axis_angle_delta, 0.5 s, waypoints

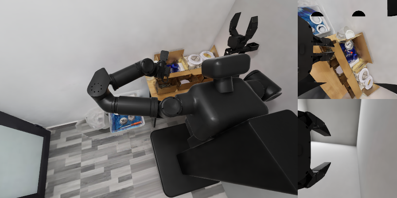R 328 -241 608, 28 11 95, 96 -11 -27, 108. L 356 125 211, 48 -26 -84, -46 -89 1, 22. Camera -206 369 885, 49 -11 -86, -23 -97 0

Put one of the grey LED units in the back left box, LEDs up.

right position: 0.0 0.0 0.0; rotation: 0.29 0.90 0.32 0.1
left position: -5.4 14.7 -12.2; rotation: 0.03 0.17 0.99 31.0; gripper: 2.3
